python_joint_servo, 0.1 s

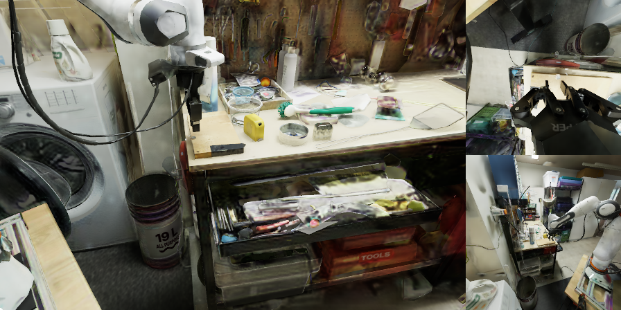R joints -15 4 19 -124 -3 128 31, 538 29 68, -2 -3 -100, 45 89 -3, 36. Camera 154 -569 416, 56 63 -54, 75 -66 -1
arm.servo_j([-0.267, 0.063, 0.331, -2.173, -0.046, 2.230, 0.548])
arm.gripper.move(0.036)

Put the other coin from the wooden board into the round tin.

arm.servo_j([-0.258, 0.078, 0.338, -2.192, -0.026, 2.289, 0.560])
